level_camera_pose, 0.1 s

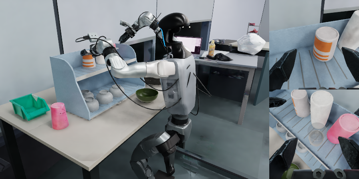R -88 184 1256, -76 65 -10, -13 0 99, 76. L -252 224 1099, -59 31 74, 78 0 62, 83. Camera 528, 0 37 93, 100 0 0
R478546564424565490487500599076 L437556525441531574578500562083

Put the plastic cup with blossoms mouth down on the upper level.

L438555518437531571574496567084
